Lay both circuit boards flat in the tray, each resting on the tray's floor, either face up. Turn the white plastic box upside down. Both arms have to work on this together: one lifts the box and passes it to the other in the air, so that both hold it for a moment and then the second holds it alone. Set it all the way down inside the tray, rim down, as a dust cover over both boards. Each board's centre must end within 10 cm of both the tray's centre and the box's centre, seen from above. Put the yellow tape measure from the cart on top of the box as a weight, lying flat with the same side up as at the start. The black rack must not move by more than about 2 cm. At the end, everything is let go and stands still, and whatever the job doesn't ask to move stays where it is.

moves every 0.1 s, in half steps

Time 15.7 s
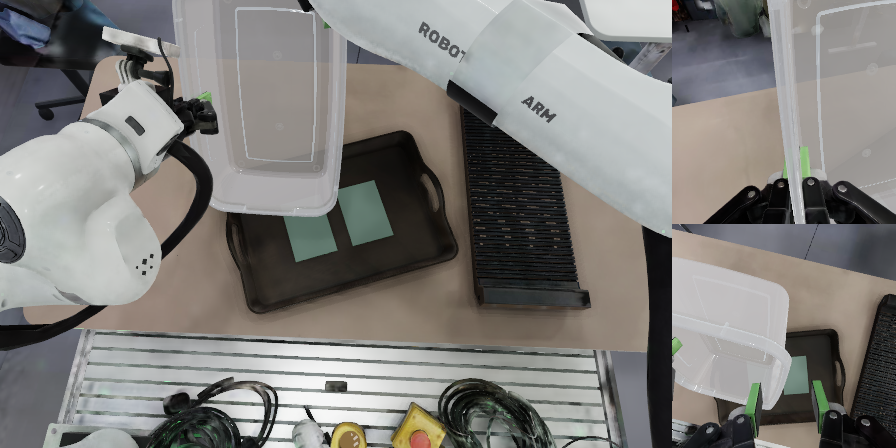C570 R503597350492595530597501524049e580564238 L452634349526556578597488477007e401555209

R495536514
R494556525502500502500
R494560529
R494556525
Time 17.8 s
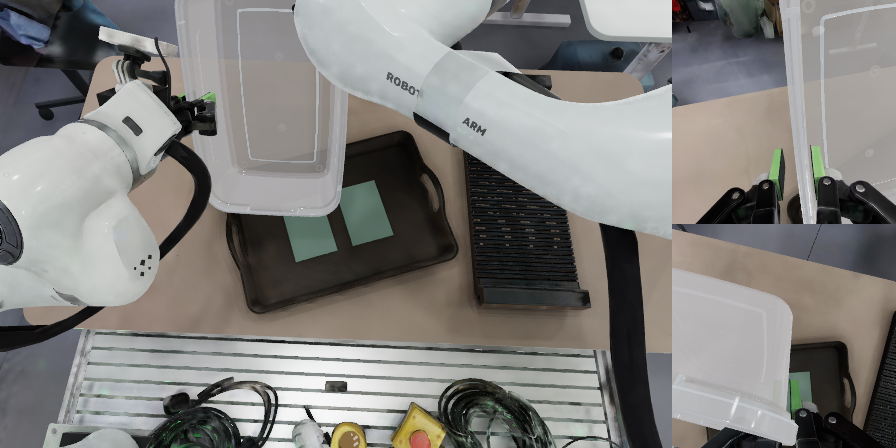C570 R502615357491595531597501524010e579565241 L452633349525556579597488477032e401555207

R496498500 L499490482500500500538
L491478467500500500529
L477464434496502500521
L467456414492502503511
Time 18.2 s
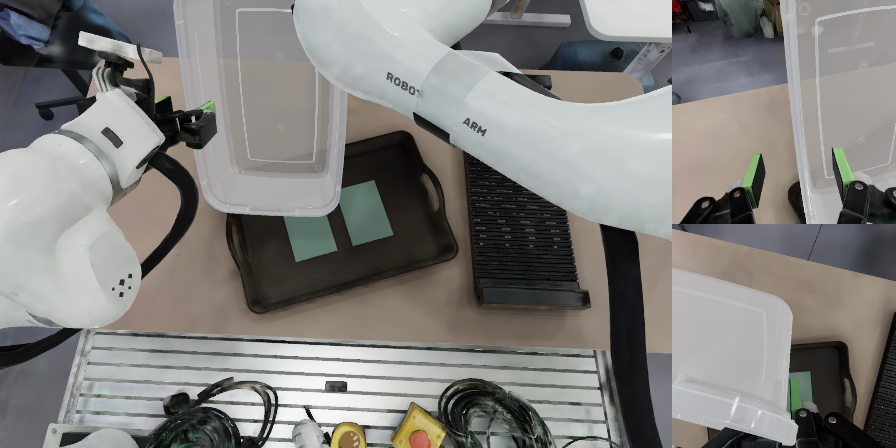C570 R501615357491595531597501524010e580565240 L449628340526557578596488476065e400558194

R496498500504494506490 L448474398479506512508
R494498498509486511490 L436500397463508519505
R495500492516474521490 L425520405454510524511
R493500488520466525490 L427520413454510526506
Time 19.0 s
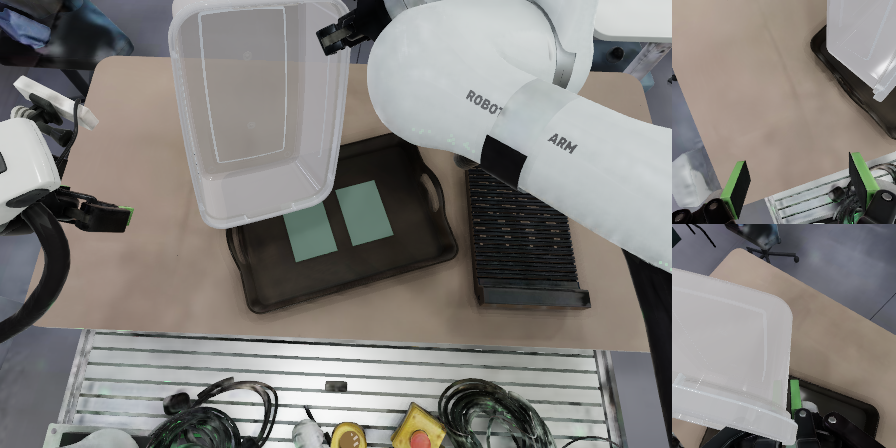C570 R497613355448576540574517565010e588558227 L423633304511594533594501466088e403574163

R485500485520462529490 L469510460479506512500
R489502489516472521490 L485504481490502505500
R491502491518470523490 L489502489494502502500
R489504489520468525490 L493506492
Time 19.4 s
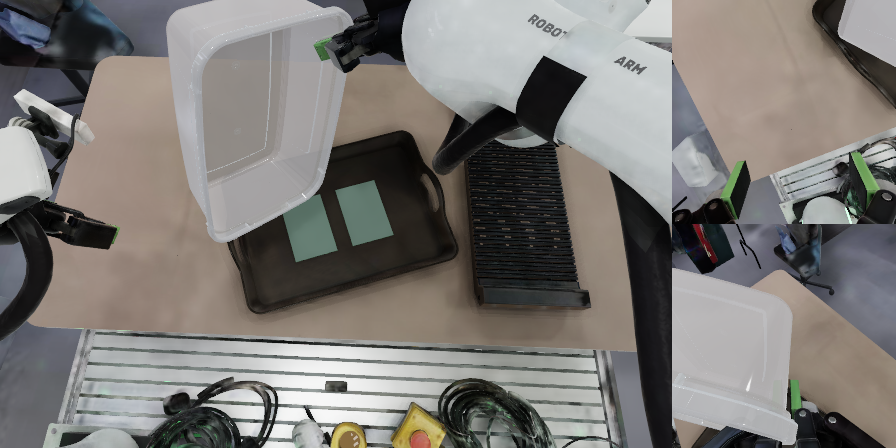C570 R495614353428561535555518582010e589557226 L419634299507597525593502464088e403574163

R491504491516474523490 L496500496
R491506493516472523490
R483508487522464526490
R483514487525456534490
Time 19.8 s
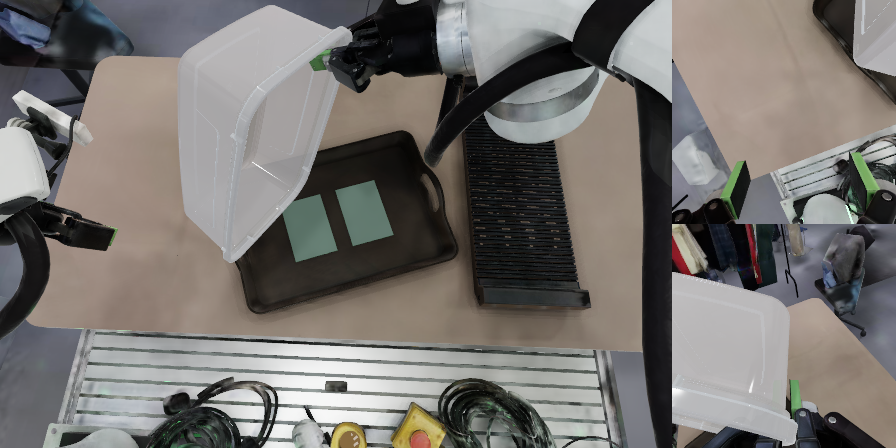C570 R493615351412542523531512594010e590558230 L419634299507597524593503464088e403574163

R494522494525458534490
R485520489522456532490
R485520489524458532491
R487524491524458532491
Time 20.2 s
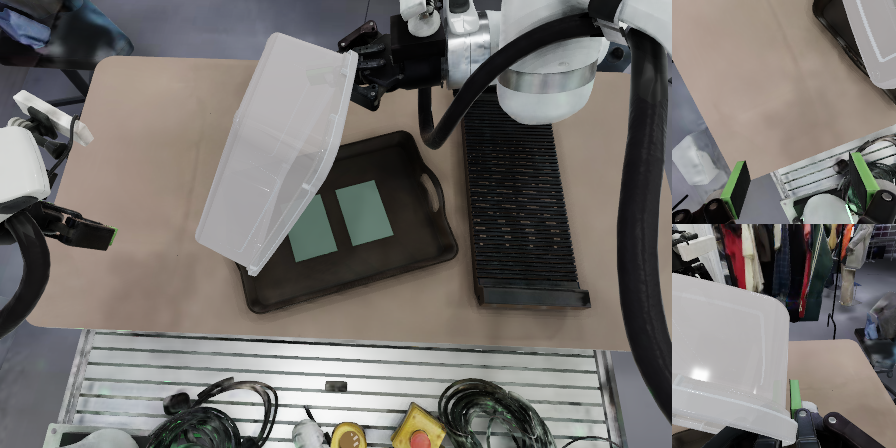C570 R490621348402518499499497600010e591565244 L419634299507597524593502464088e403574163

R489524491522458532491
R489526489522458530491
R489522491520462527491
R491518491518468523491
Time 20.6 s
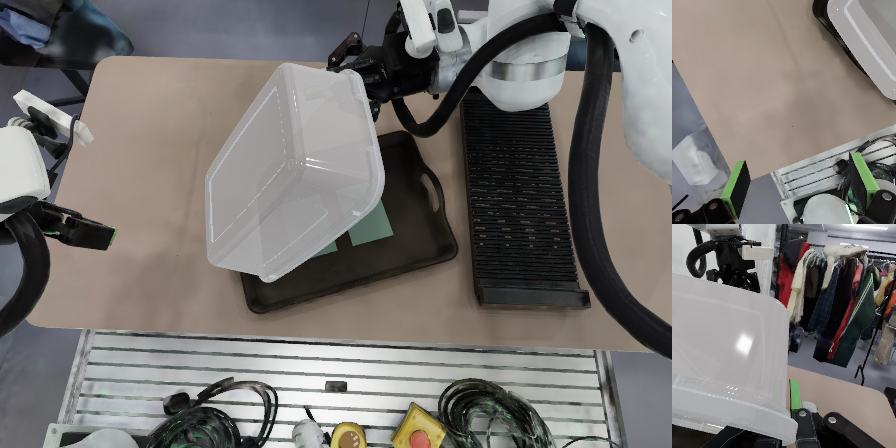C570 R488626346404500474474478594010e592577261 L419634299507597524593502464088e403573163

R493512492513476517491
R496508494509482511491
R498502496502490506491
hold
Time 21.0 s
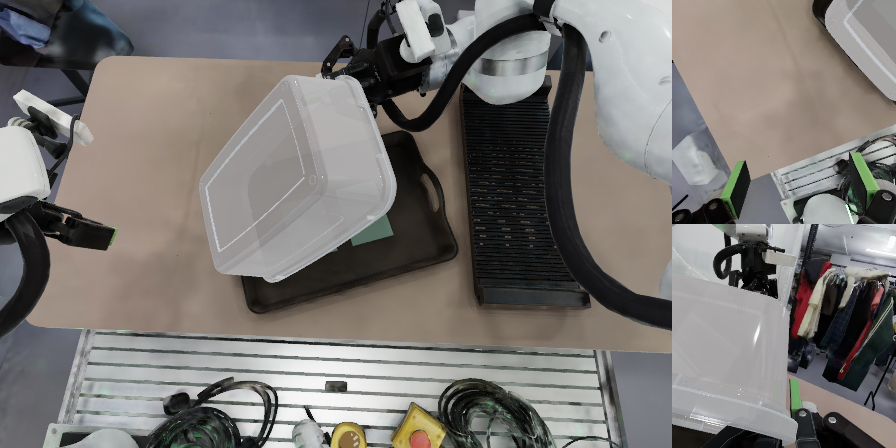C570 R488629346407495464467471590010e592585268 L419634299507597524593502464088e403573164

R500496496
R500494496
R500496496
hold
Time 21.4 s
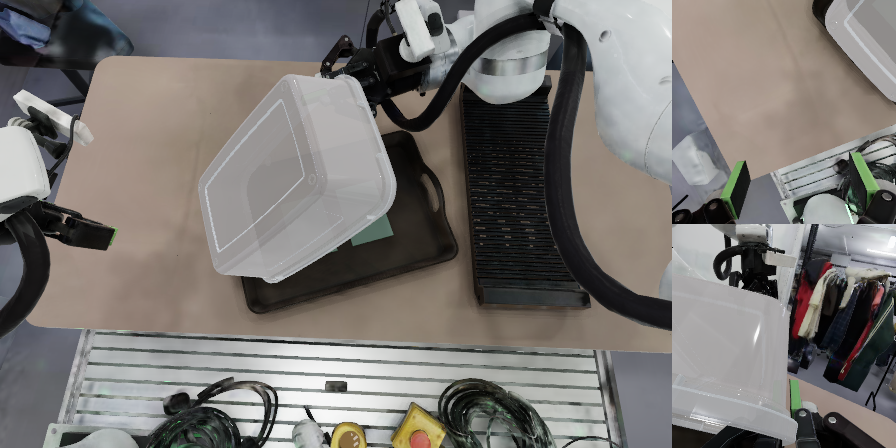C570 R487628346407495464467471590010e592585268 L419634299507597524593502464088e402574163

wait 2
R498516496498500502491 L513508489498502502500
R496536496494502506491 L526514478498506502500
R492546497494502506491 L547524462496508502500
R492540501496502506491 L557528452496510500500
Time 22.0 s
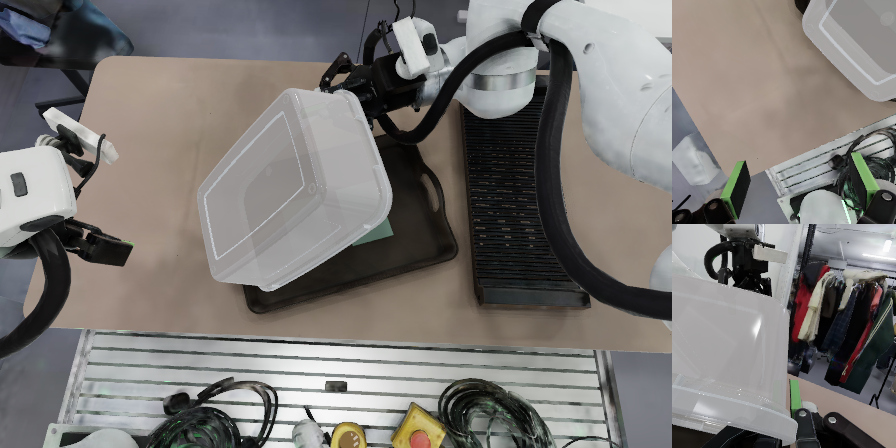C570 R487635345407491464468473591010e592588270 L425637294507598521591503459088e401575161

R496522500 L568534441496512502500
R496518502 L572536438496514502500
R498512502500502500517 L577542434496514502500
R498506502500502500517 L579542434494514502500
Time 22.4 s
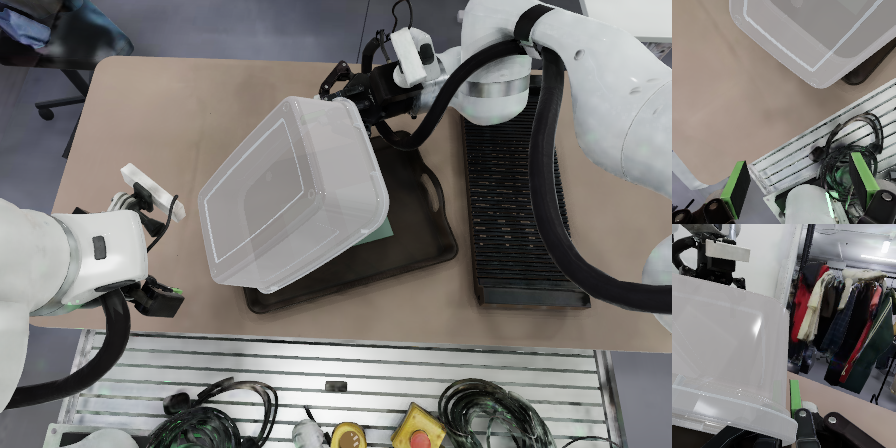C570 R486638345407490465469473591014e592589271 L440645281507598516586503449088e395579158

R498500502500500500516 L581542434494514502500
R500502500500500500508 L581540434494514502500
R517518509501502490515 L581544434494514502500
R533534516502502480515 L581544436496514502500
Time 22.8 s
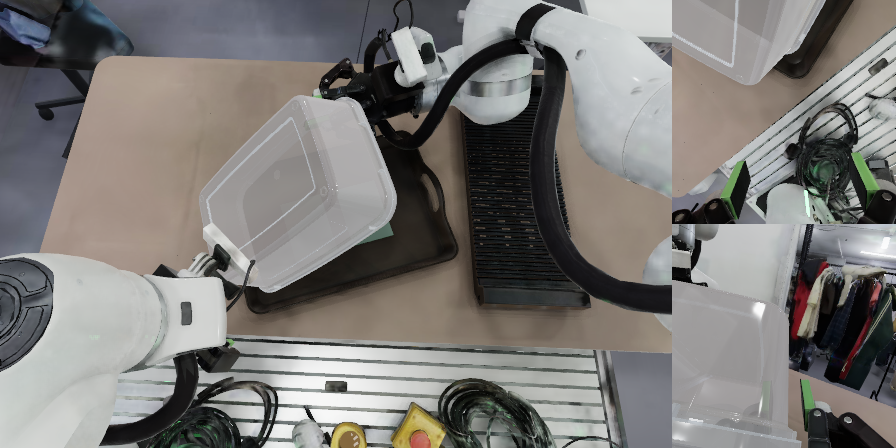C570 R488640346406494466468475591033e593589271 L457654267506599511580502440088e389578159

R556552524504504468538 L581544436496514502500
R564558527503506464529 L581544436496512502500
R568566529503508460536 L582544438494512502500
R564568525503508460531 L582544438496512502500
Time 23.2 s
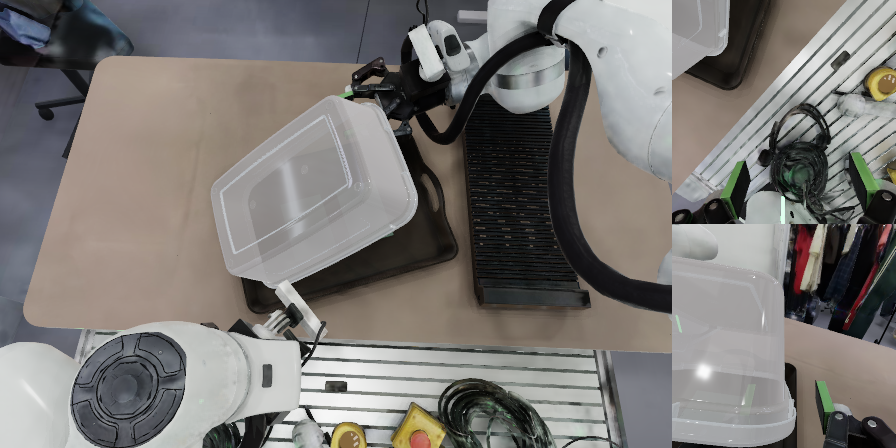C570 R502652352406519470467482593060e594586269 L474663253505600506573501432088e389573165

R560572526503508460532 L580544438496512504500e527472534
R558574524503508460524 L581544436496512504500
R558574522505506460515 L581544436496512504500
R557574518505506458507 L582546440496512502500
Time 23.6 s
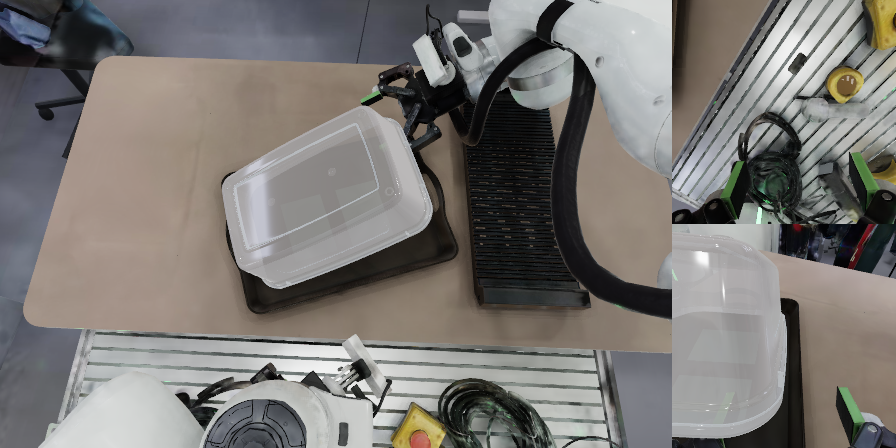C570 R515668357415546476468489594088e593584267 L490672239502600503566500425088e396567173

R551572514505504458500 L578546440496510502500
R547570513507502459500 L578546442498510502500
R537562509507502463500 L561556457498508504500
R529554508508502467500 L546566468500506502500e561478570
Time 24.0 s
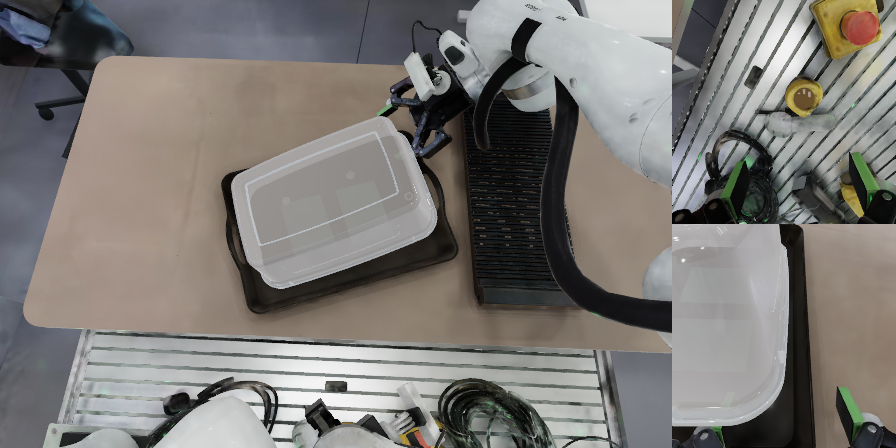C570 R523681360430568480467494594088e589583266 L504683228500600500560500420088e407562184

R522548504508502469500 L523576488
R523544506506502471500 L515578491
R518532505506502477500 L504580500
R514522503505500482500 L506576502
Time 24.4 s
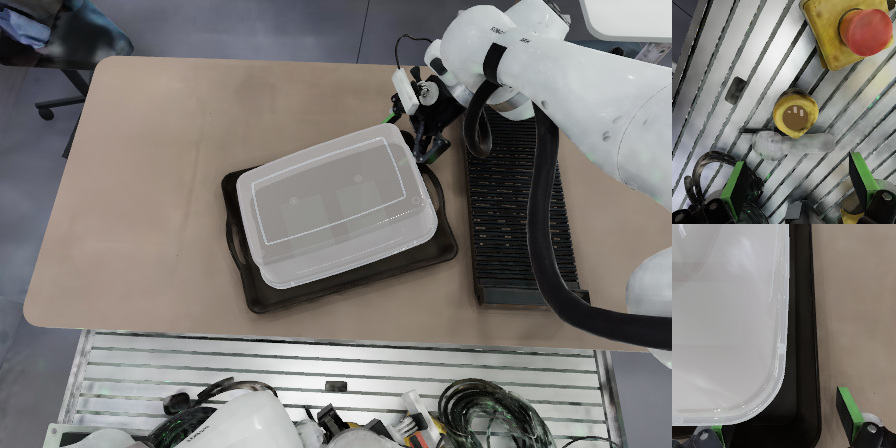C570 R527689361443580484468496595088e586583265 L506698226501600500560499420088e418561195

R514516503505500484500 L502570502
R512514503505500484500 L500566500
R512512503505500486500 L502554498
R512512501503500486500 L502544500
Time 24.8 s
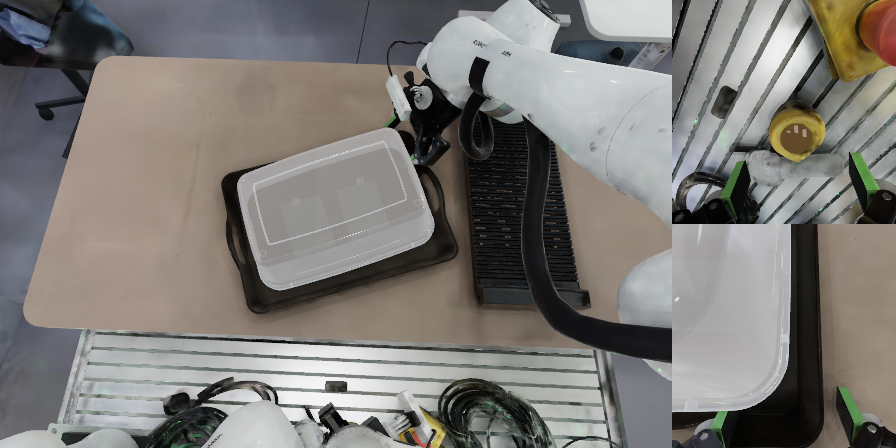C570 R530692361451586486467497594088e584583265 L507710226501600500560500420088e428564193

R508506501503500492500 L502520500
R504502502 L500508504
hold
hold
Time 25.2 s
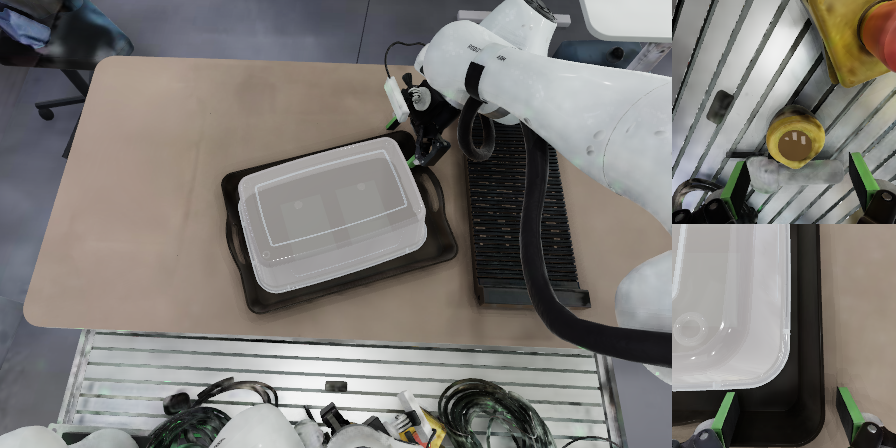C570 R530692361453587487467497594088e583582264 L507712226501600500560499420088e430566192

L496502500
L496502500
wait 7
R506480502 L498522500
R514460503 L496546502
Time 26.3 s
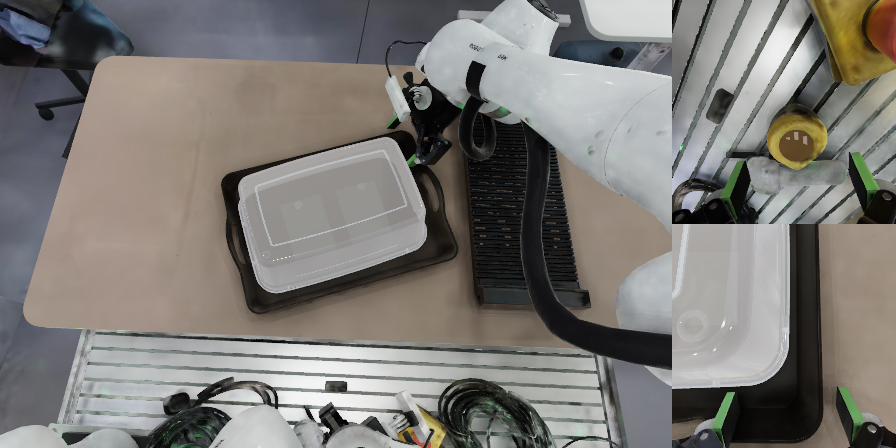C570 R531690362453588487467496594088e584581263 L506714226500600501560500420088e431567192

R534426499 L498564502
R550408496 L504562500
R567400487 L506544496
R574402476 L504534500
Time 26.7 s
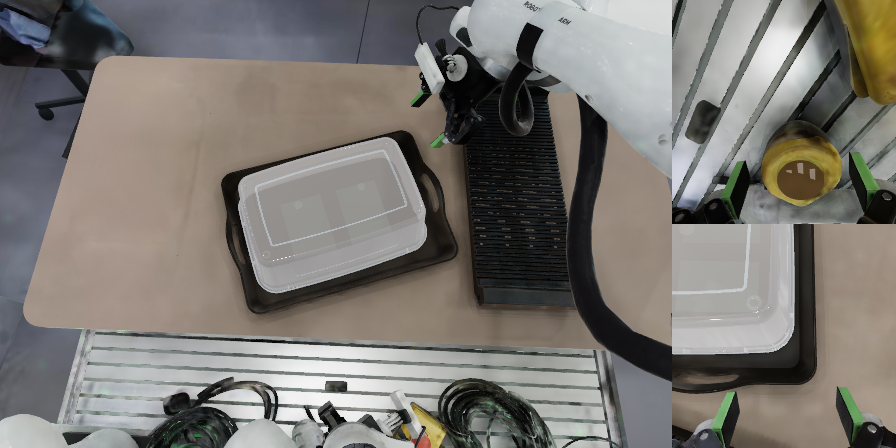C570 R542671361453587487467496594088e589574257 L506725227500600501560501420088e440573188

R576412472 L504516498498502500460
R572414473 L504508498498502500460
R560430477 L504502498498500500460
R551442480 L502500500498500500460
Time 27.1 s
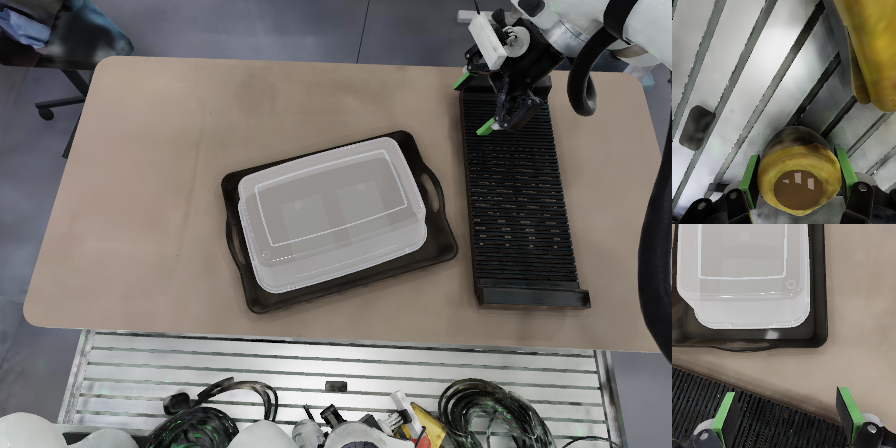C570 R555654356453587487467496594088e594566248 L506727227500600501559500419067e441574188

R535462487 L500502500498500500460
R527472490 L500502500498500500460
R514488495 L500502500500500500460
R506496498 L500502500
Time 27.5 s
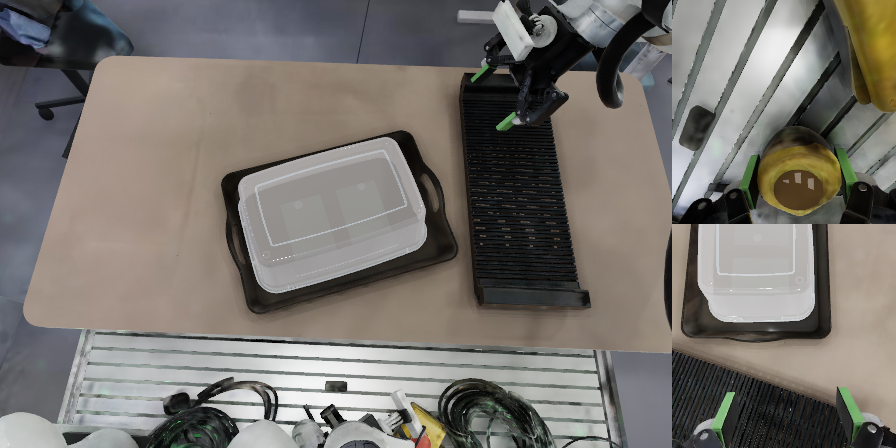C570 R560649355453587487467496594088e596565245 L506727227500600500559500419067e441574188

L500502500
L500502500
L500502500
L500502500
L506498504
L515496509
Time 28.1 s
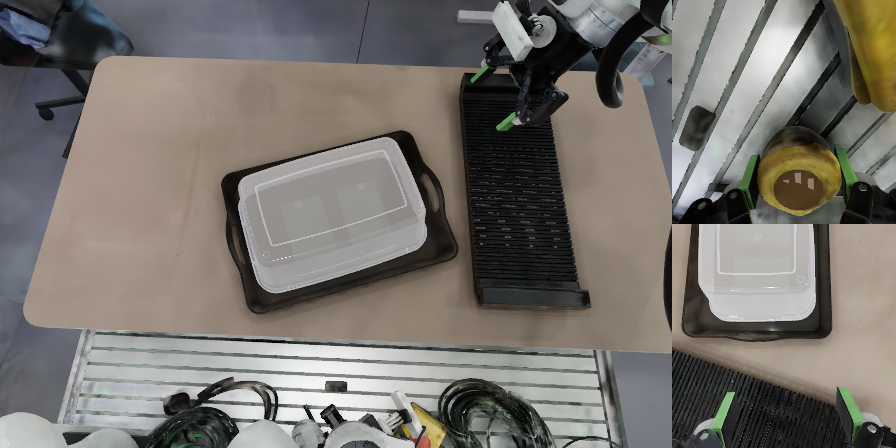C570 R560649354453588487467497594088e596565245 L506726227500600501559500419067e441574188

L521486514
L521480514
L515458511
L510442505
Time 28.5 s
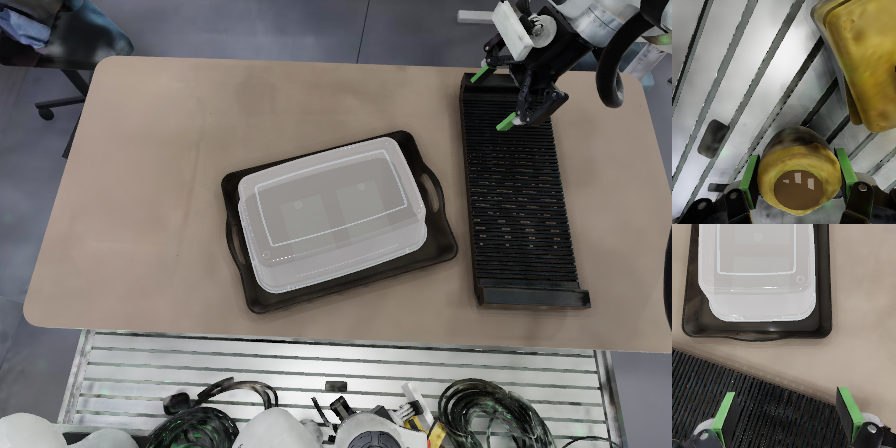C570 R560649354453588487467497594088e596565246 L510721230500600501559501419067e439573189

L505408510
L500388520
L496370528
L496382524
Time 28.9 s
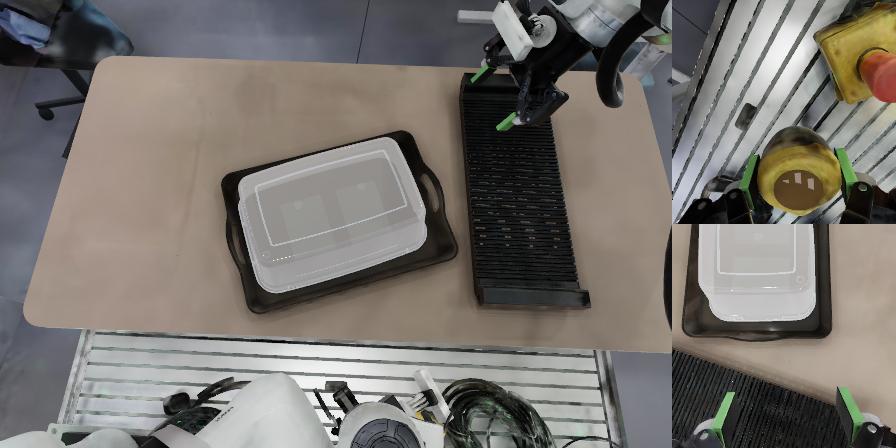C570 R560649354453588487467497594088e596565246 L512698235501600501559500419067e425563196

L493422517
L492432521
L490446523
L489414539
